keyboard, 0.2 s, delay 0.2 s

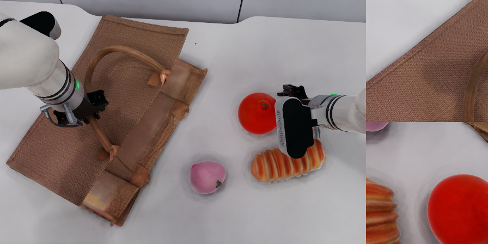R 209 900 319, -24 91 35, -15 -39 91, 55. L -165 791 268, 7 99 9, 91 -10 41, 13. Camera 937, 0 95 31, 100 0 0

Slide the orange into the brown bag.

L> a1 r5 w3 q1 x13
